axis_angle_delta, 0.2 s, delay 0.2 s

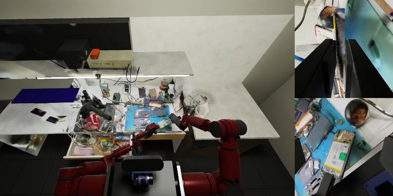R 489 -261 191, 57 2 -82, -60 -67 -44, 77. L 492 -119 70, 56 -74 -38, -22 30 -93, 8. Camera -70 -20 1186, 64 -1 -77, -2 -100 -1

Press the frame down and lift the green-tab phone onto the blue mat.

right position: 0.0 0.0 0.0; rotation: 0.26 0.83 -0.50 0.1; gripper: 7.8
left position: 0.2 0.0 -0.5; rotation: 0.81 0.59 0.00 6.5; gripper: 4.6
